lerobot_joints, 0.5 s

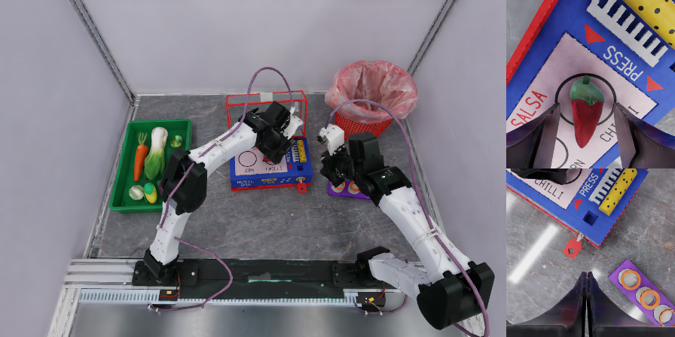R joints 19 60 52 -33 -15 -13, 265 -174 190, 59 48 -64, 63 -78 0, 0. L joints -40 126 111 -47 3 6, 376 -33 97, 31 -35 -89, -75 -66 0, 54. Camera -159 7 949, 49 3 -87, 1 -100 -3
{"right_j1.pos": 19.3, "right_j2.pos": 60.1, "right_j3.pos": 52.0, "right_j4.pos": -33.2, "right_j5.pos": -14.8, "right_j6.pos": -13.0, "right_grip.pos": 0, "left_j1.pos": -40.5, "left_j2.pos": 125.6, "left_j3.pos": 110.6, "left_j4.pos": -47.5, "left_j5.pos": 2.8, "left_j6.pos": 6.5, "left_grip.pos": 66}

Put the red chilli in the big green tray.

{"right_j1.pos": 19.3, "right_j2.pos": 60.1, "right_j3.pos": 52.0, "right_j4.pos": -33.2, "right_j5.pos": -14.8, "right_j6.pos": -13.0, "right_grip.pos": 0, "left_j1.pos": -40.2, "left_j2.pos": 125.3, "left_j3.pos": 110.6, "left_j4.pos": -47.5, "left_j5.pos": 3.0, "left_j6.pos": 6.7, "left_grip.pos": 15}
